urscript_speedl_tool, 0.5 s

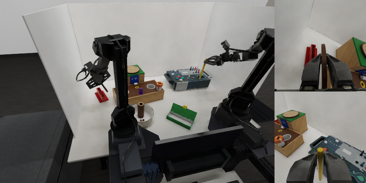R 476 377 867, -73 40 56, 61 0 79, 11. L -255 465 766, -26 50 83, 82 -34 46, 10. Camera 664, 0 59 81, 100 0 0

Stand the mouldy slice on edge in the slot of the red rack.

speedl(in_tool([0.000, 0.000, 0.000, 0.00, 0.00, 0.00]), a=5) # right
rq_move(255) # right
speedl(in_tool([0.016, -0.005, 0.075, 0.19, 0.02, 0.29]), a=5) # left
rq_move(255) # left
